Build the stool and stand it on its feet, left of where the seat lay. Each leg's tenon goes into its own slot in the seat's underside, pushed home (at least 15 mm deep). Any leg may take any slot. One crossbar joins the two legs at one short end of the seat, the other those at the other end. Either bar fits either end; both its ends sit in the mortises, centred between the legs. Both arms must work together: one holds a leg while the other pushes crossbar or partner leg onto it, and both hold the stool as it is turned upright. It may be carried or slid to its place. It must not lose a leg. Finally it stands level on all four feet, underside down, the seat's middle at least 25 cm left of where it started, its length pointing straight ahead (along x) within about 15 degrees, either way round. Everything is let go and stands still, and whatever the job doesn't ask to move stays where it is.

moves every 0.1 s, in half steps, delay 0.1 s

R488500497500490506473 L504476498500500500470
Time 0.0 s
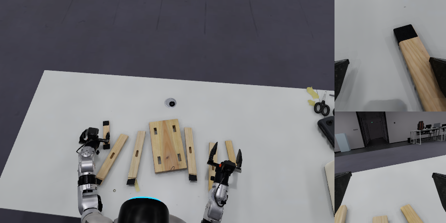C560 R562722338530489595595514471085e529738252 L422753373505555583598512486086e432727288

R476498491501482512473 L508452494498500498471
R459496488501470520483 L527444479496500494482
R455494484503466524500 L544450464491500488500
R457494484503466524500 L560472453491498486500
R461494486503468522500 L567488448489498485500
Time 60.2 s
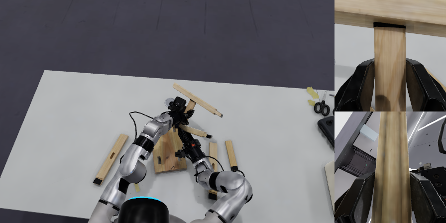C560 R511718357454492589450420467034e553694295 L522711377564552557575476438028e474686307

R502482506508500498490 L500504500500502504473
R502482506508500498490 L500504500500502504473
R502482506508500498490 L500504500
R502482506508500498490 L500504500
R502482506508500498490 L500504500
R502482506508500498490 L500504500
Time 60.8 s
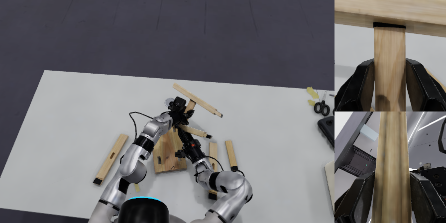C560 R511718357455492589450419468034e553694295 L522711377564552557575476438028e474686307

R502482506508500498490
R502482506508500498490
R502482506508500498490
R502482506508500498490
R500484504508500500490
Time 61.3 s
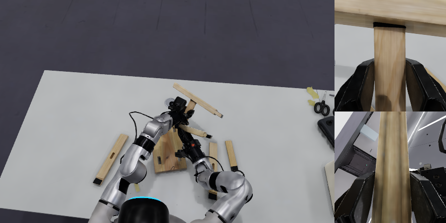C560 R511718357455492589450420467034e553694295 L523711377564552557575477437028e474686307

R500486504506500500490 L500506500
R500488502 L500508500
R500490502 L500508500
R500490502 L500506500
R500488502 L500506500
R500488502 L500506500
R500490502 L500506500
R500490502 L500506500
R500488502 L500506500
R500490502 L500506500
R500488502 L500504500
R500488502
R500488502
R500488502
R500488502
R500488502506500500525
R500490502506500500525
R500492502504500502521
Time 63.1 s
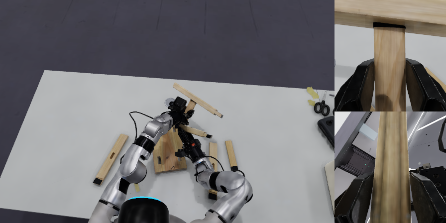C560 R511717357455490589449421465045e553694295 L522712376563553556575477438028e474686307

R498506500 L500484506506500498490
R498508498 L502482506506500498490
R498510498494498502500 L500484506
R498510498 L500486504
R507512480 L500486504
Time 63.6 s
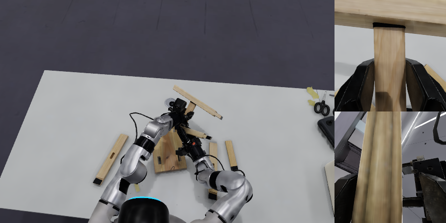C560 R511715358455488588449422463057e554693294 L522713376563554556575477438028e474686307

R516516461 L500486504
R523518443494498504500 L500486506
R521526437490498509500 L498486506
R509532443481496519500 L492484508512498505490
R500534456476496529500 L489484511521500513490
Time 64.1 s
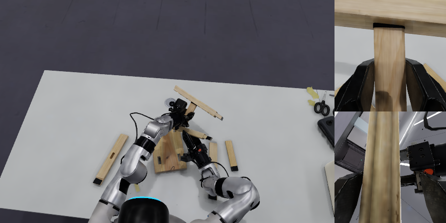C560 R517714350456485589451421463058e558693290 L523714375563555555574477437028e473687307

R496536468470498538500 L484484509531502520490
R495534476468498544500 L484478507537504526490
R495532480466498546500 L498472498538508528490
R497534480464498546500 L494474502538506528490
R495536478464498548500 L486476507538504528490
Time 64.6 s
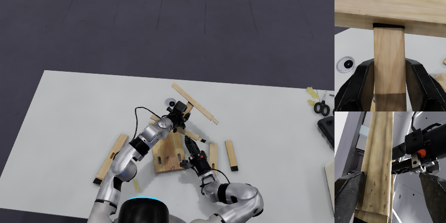C560 R518715346458486590474407473058e561694286 L519714376554555564575504434028e465692310

R493538478464498548500 L484476507538504528490
R493536478464498548500 L486476507538504528490
R493534476464498548500 L486478509538504528490
R493534476464498548500 L484476509538504528490
R491536474464498548500 L482476509540504528490
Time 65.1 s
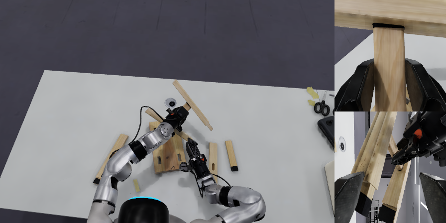C560 R519717344463488592504401489058e562695283 L516714376544550575567537436028e461694311

R491534476464498548500 L482476509540502528490
R491534474465498550500 L484476509537504526490
R491532474465498550500 L484474509537504526490
R491532474465498550500 L481474511537502526490
R491532474465496550500 L482474509540502528490
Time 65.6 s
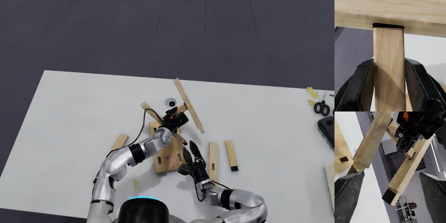C560 R521720342466493594534406506058e564696281 L513714376536540584553565446028e458695311

R491532474467496550500 L482474509540502528490
R491532474467498550500 L480474509540504528490
R491532474465498550500 L482474509539504526490
R491530474465498550500e507516478 L482474509539504526490
R491530472467496550500e507516478 L484472509539502526490
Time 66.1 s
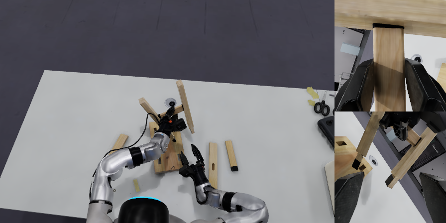C560 R521723340467498594561424520058e564698278 L510714375531527591533587463028e456695311

R489526475469496552500 L482470509540502528490
R489522477469496552500 L481472511540502528490
R491524474467498552500 L481472511540504528490
R491524472467498552500 L480470509539504526490
R493524472469498550500 L484476509535504522490
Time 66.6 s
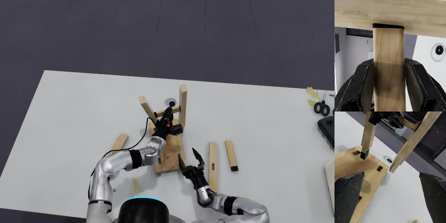C560 R522727337466504594581451531058e565700275 L507715375530512595509598484028e455696311

R493524474470498548500 L486482507533502520490
R493520478476498537500 L492488506523500511490e498518498
R493516482481500527500 L494488508516500503490e498518498
R491516482485498519500 L496486508512500497490
R491518482487498517500 L499480510512500497490
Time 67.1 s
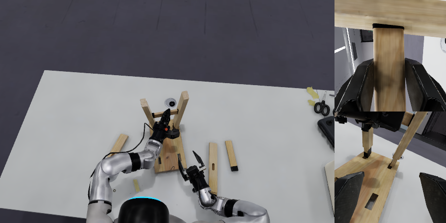C560 R522730336465507594590473535058e566701274 L505718375531504595496600497028e454699311

R491516482487496515500 L502482508510500495490
R491516482489498513500 L502486508508500496490
R493514484489498511500 L498484508508500496490
R493514484491498511500 L498480506508500496490
R493514484490498509500 L498480506506498496490
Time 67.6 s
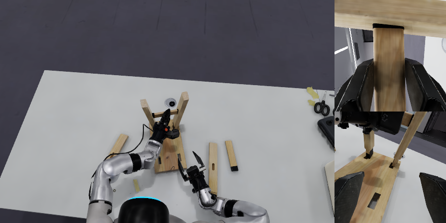C560 R522730336465507593590476536058e566701274 L505719375532502595496600499028e455701310

R493514484490498509500 L498480506506498496490
R493516484490498509500 L498480506506498496490
R493516484488498509500 L498480506504500496490
R493516484490498509500 L498480506504500496490
R493516484490498509500 L498482506504500496490
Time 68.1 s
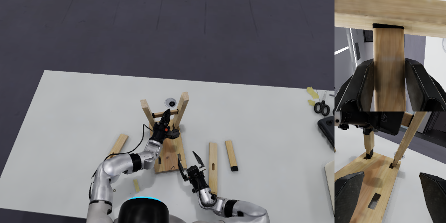C560 R522730336465507593590477536058e566701274 L505719375532502595496600500028e455701310

R493516484490498509500 L496480508506498496490
R493516484490498509500 L496480506506498496490
R493514484490498509500 L498480506504498496490
R493514484490498509500 L498480506504498496490
R493514484490498509500 L498482506504498496490
R491514484490498509500 L500480506504500496490
R491514484490498509500 L500480506504500496490
R493512486490498509500 L500480506504500496490
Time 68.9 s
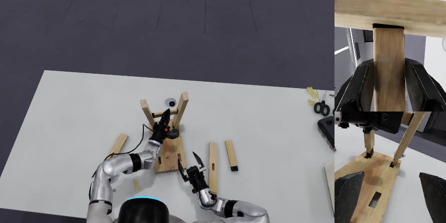C560 R522730335465508593590477536058e566701273 L505719375531502595496600500028e455701310

R493512488492498508500 L498480506504500496490
R493512488492498506500 L498480506504500496490
R495512488492498506500 L500480506504500496490
R497512488492498504500 L498480506506498496490
R495512488492498504500 L498480506506498496490
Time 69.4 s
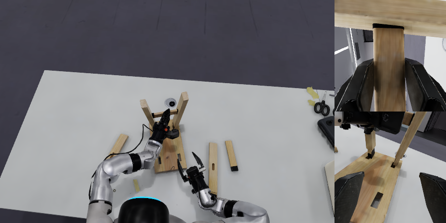C560 R522730335464508593591478536058e566701273 L505719375531502595496600500028e454701310

R495512488492498506500 L500480506506500496490
R495512488492498506500 L500480506504500496490
R495512490492498506500 L500480506504500496490
R495512490492500504500 L500480506504500496490
R495512490492500504500 L496480508508506496490
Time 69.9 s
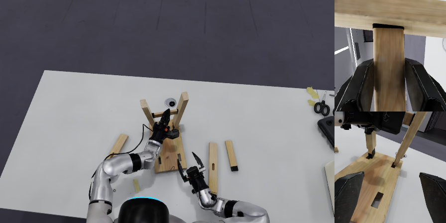C560 R522730335464508593591478537058e566701273 L505719375531502595496600500028e454701310

R495512488492498504500 L491480513510514493490
R495510488494498506500 L493480512510514495490
R495510490494498506500 L491480513508512496490
R495510490494498506500 L493482510508512496490
R495512490492498504500 L493482510506508496490
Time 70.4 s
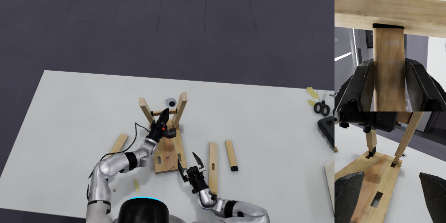C560 R522731335465508593591478536058e566701273 L504719376539499592497600503028e452701310

R495512488492498504500 L494482508506502496490
R493512488492498504500 L496482506
R493510490494498504500 L496482506
R495512490492498504500 L496482506
R495510490494500506500 L496482506
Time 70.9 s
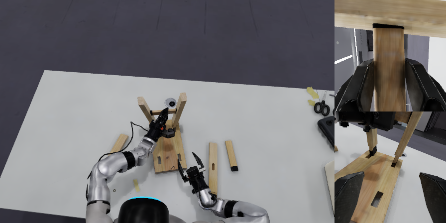C560 R522731335464508593591478537058e566701273 L503719376542498591498600503028e451701310

R495510490494500506500 L496482506
R495510490494498506500 L496482506
R495510490492498504500 L496482506
R495510488492498504500 L496482506
R495512488492498504500 L496484506
R495510490494498504500 L498488504
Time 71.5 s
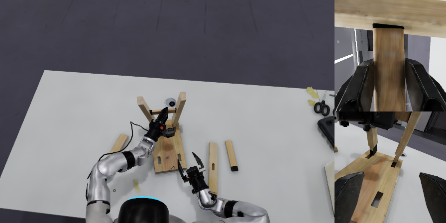C560 R522731335465508593591479536058e566701273 L503718377541497591499600504028e450701310

R495512490494498504500 L500492502
R495512490494498504500 L500494500
R495512490492498506500 L500494500
R493510490492498506500 L502494500
R493510490492498506500 L502494500
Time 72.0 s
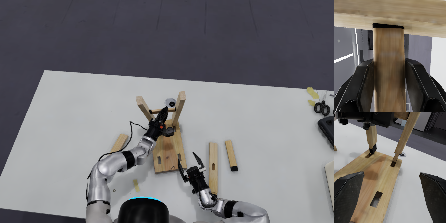C560 R522731335465508593591478536058e566701273 L503718377541496591499600504028e450701310

R495510490494498506500 L502494500
R493510488494498504500 L502494500
R493510490494498504500 L502494500
R493510488492498504500 L502494500
R493510488492498506500 L502494500
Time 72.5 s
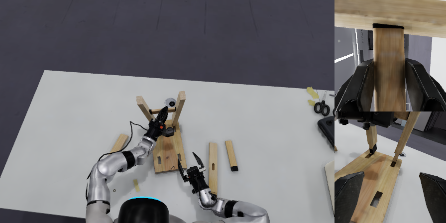C560 R522731335465508593591478536058e566701273 L503718377541496591499600504028e450701310

R495510490494498506500 L502496500
R495510490494498504500 L502496500
R495510490494498504500 L502496500
R493510488492498504500
R493510488492498506500
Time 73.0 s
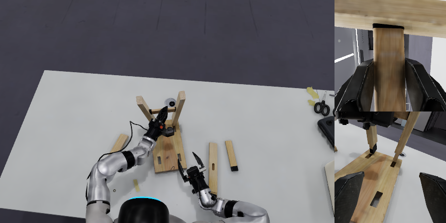C560 R522731335465508593591479536058e566701273 L503717377541496591499600505028e450701310

R495510490494498504500
R495510490494498504500
R495510490494498504500
R495510490494498506500
R495510490494498506500
R495510490494498506500 L496504496500502498490
R493512488492498504500 L490508493502502494490
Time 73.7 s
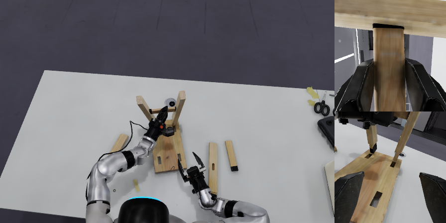C560 R522731335465508593591479536058e566701273 L503717377541496591499600505028e450701310

R493512488492498504500 L487512491502502494490
R495508490494498504500 L487518491500500494490
R496508492494500504500 L493518490
R496508492 L496518492
R498508492 L494516492
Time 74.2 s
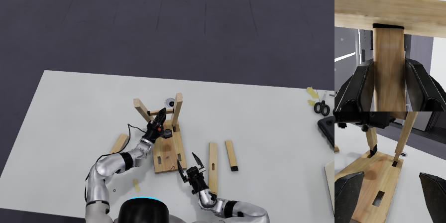C560 R522731335464508593591480537058e566701273 L501718375541492591503600507028e448702310

R498510494 L493516490
R498510494 L491516488
R498508494 L491518488494498500490
R500508494 L491518488494498500490
R500508494 L493518488494500500490
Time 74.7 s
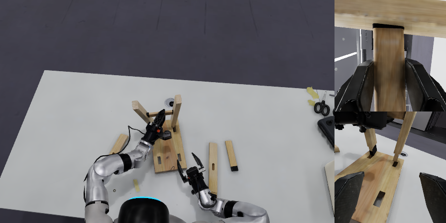C560 R522731335464508593591480537058e566701273 L500718374541491591504600508028e447702309

R500508494 L497518490
R498508494 L500514492
R498508492 L500514494
R498506494 L502514496
R498506494 L500514498
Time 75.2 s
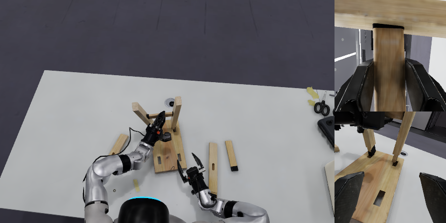C560 R522731334464509593591481537058e566701273 L500719372542492590504600507028e446703309

R500506494 L498514498
R500506494 L498514498
R500506496 L498514498
R500504496 L498514498
R500504496 L498514498
R498504496 L498514498
R498504496 L498510498
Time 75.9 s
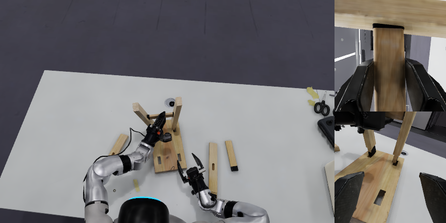C560 R522731334464509593591481537058e566701273 L501719372542492590504600507028e446703309

R498504496 L498508500
R498504496 L500508500
R498504496 L498508500
R498504496 L500508498
R498504496 L500508498
L498508498
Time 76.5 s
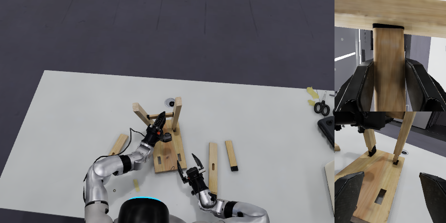C560 R522732334464510593591481537058e566701273 L500719372542492591504600507028e446703309

L498508500
L498508500
L498508500
L496508498
L494506498
L490506499
L488506499
L492506498
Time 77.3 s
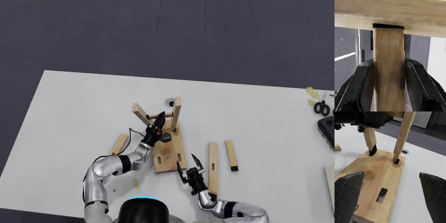C560 R521732334464510593591482537058e566702273 L500719372542493591504600506028e446703309

L494506500
L494506500
L494506500
L498506500
L502506502
L502506502
L502506500
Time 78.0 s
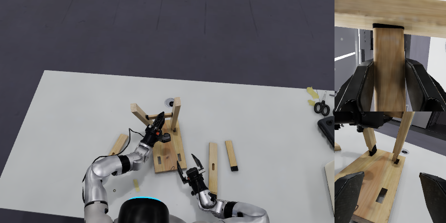C560 R521732334464510593591482537058e566702273 L500720372542492591504600507028e446703309

L500506500
L500506500
L500506500
L500506500
L500506500
L500506498
L500500500
L500492500
L498492502
L496494502
L494494504
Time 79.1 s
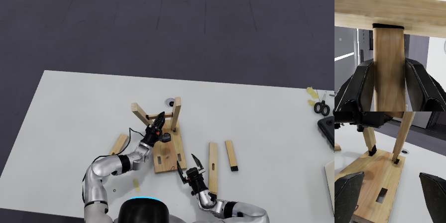C560 R521732334464510593591482537058e566702273 L500720372542494591504600505028e446702309

L492494504
L492496502
L492498500
L494500498
L494502496
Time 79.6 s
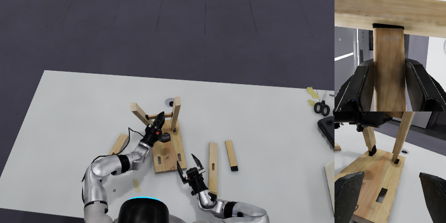C560 R521732334464510593591482537058e566702273 L499720372542494590504600505028e445702309

L496504496
L496506496
L496506498
L498504498
L498504500
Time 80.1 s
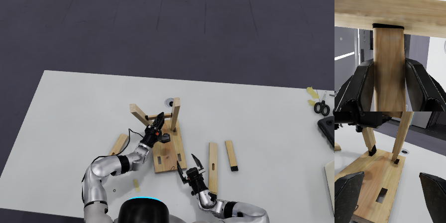C560 R521732334464510593591482537058e566702273 L499720371542493591505600506028e445703309

L498504500
L498504500
L500504498
L500504498
L498504500
L498498502
L496490504
L496490504
L492492506
L490492507
L488492509
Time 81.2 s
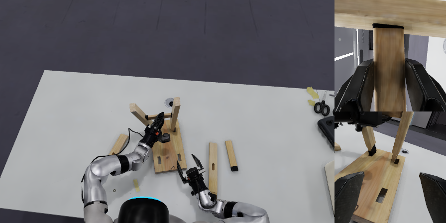C560 R521732334464510593591482537058e566702273 L499720372542494590504600504028e445702309

L484492509
L484492509
L484494509504496502490
L484494507506496502490
L484494507506496502490
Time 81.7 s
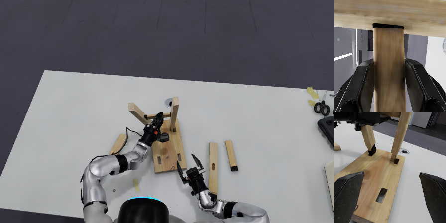C560 R521732334464510593591482537058e566702273 L498720372543495590505600504028e444702309

L484496505
L486498505
L488500505
L490502503
L492504502
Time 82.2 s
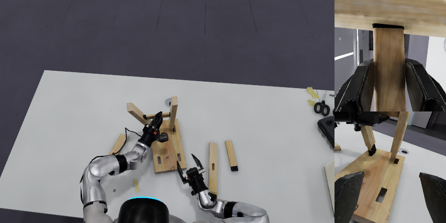C560 R521732334464510593591482537058e566702273 L497720372542493590505600505028e444702309

L496506502
L498506502
L498506500
L496506500
L496506500
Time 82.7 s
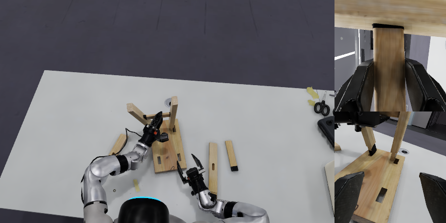C560 R521732334464510593591482537058e566702273 L497720372542492591505600506028e444703309

L496506500
L496506500
L496506500
L496506500
L496506500
L500498502
L504490502
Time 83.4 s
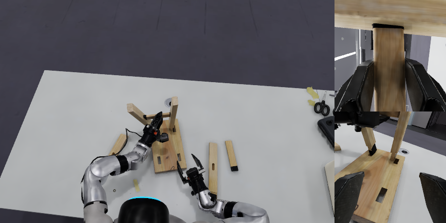C560 R521732334464510593591482537058e566702273 L497720372542492590505600507028e444703309

L508490502
L510490503
L510488503
L514488503
L516488503
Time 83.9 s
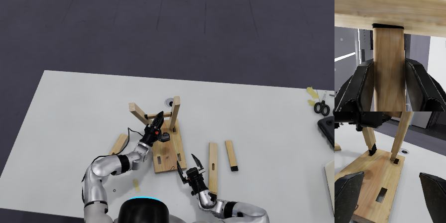C560 R521732334464510593591482537058e566702273 L499720372541493591502600506028e445702309

L516486503
L516486503
L518486503
L514486503
L510486501
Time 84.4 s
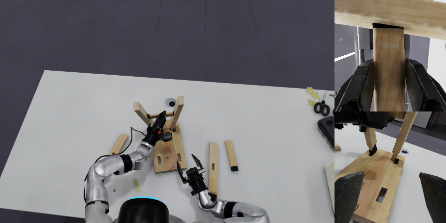C560 R521732334464510593591482537058e566702273 L501720373541494591501600506028e447703309

L508486502
L508484502
L506484500
L506486500
L506484500
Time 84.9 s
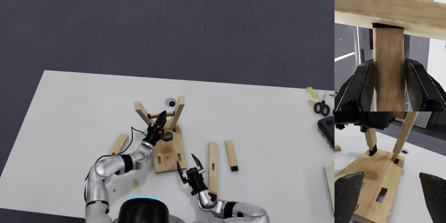C560 R521732334464510593591482537058e566702273 L501720373541494591501600506028e448703309

L504484502
L502484500502502494490
L500484500504500492490
L496482500503500490490
L494482500503500488490
L502482502503500490490
L510484501504500494490
L516484503
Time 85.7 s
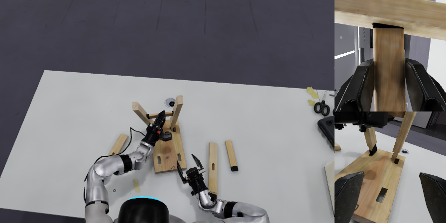C560 R521732334464510593591482537058e566702273 L500719373540493591504600506028e447703309

L518484501
L520486501502502498490
L520484501
L518484501
L512484499
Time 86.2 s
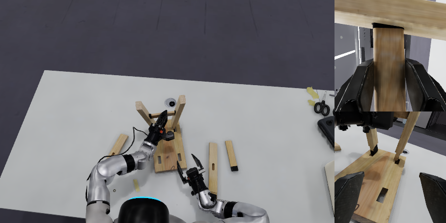C560 R521732334464510593591482537058e566702273 L502719374539493592503600506028e450703309

L510484499
L510486499
L508484500
L508484500
L508484500
